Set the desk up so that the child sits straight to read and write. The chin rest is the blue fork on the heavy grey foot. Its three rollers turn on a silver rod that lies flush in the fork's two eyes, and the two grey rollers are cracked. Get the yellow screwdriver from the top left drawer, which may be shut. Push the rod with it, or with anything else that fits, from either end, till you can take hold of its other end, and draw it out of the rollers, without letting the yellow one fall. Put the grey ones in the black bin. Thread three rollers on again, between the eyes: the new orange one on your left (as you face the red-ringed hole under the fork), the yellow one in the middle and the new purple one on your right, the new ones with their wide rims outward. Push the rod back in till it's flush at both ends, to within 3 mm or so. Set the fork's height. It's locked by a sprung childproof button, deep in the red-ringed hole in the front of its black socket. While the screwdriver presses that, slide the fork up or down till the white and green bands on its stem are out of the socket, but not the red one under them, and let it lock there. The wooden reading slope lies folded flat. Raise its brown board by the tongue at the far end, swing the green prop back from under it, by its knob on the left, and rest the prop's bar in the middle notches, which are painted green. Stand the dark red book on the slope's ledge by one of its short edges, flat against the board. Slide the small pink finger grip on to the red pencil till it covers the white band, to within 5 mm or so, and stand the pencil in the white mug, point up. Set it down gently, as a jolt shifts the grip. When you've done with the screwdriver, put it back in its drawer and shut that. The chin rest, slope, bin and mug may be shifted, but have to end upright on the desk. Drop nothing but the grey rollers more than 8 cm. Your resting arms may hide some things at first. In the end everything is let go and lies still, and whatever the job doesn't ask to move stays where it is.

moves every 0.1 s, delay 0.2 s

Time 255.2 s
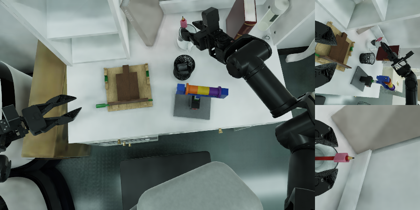C579 R532721378461559571587499549047e600664262 L433698291577542547551503414036e392651176

R502488491499500501500 L508509503499503504500
R501493494 L506505502499502503500
R497495495499501499500 L507505502499503503500
R494499491497502498500 L509508503499504503500
R489498490496501499500 L510510503499505504500
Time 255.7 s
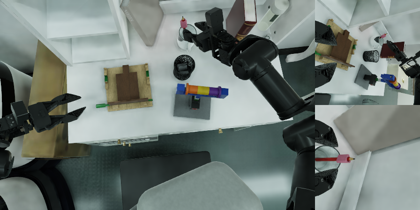C579 R534718374462561570587499549047e604663260 L436701292577547543548503412036e390649180

R488497491496501500500 L509510504499504505500
R488497492497501499500 L509509504499504504500
R488498492497501499500 L510509503498504504500
R488498492496501499500 L509510503498504505500
R489497493497501499500 L510509504499505505500e502508512
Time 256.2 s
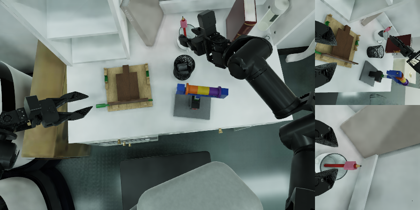C579 R530719369466567566589499546047e601664261 L440706293577553537541504409036e388647187

R489497493497501499500e488505502 L511508503499505504500e504512511
R489499491496501499500e487506501 L512507504499504503500
R488499492497502500500 L511508504499504503500
R489500492497502499500 L512508504499504503500
R488501491497501499500 L511508504498504504500
